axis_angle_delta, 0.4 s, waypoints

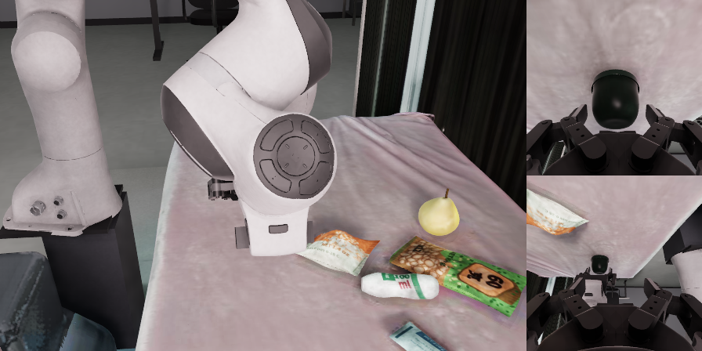R 338 13 173, -4 81 -58, -100 -6 0, 85. L 388 299 57, -4 57 -82, -100 -6 0, 85. Camera 302 -596 538, 6 87 -49, 100 -7 0

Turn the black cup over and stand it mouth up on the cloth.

right position: 0.0 0.0 0.0; rotation: 1.00 0.03 -0.04 0.1
left position: 0.1 0.7 -1.2; rotation: -0.76 -0.65 0.09 0.3
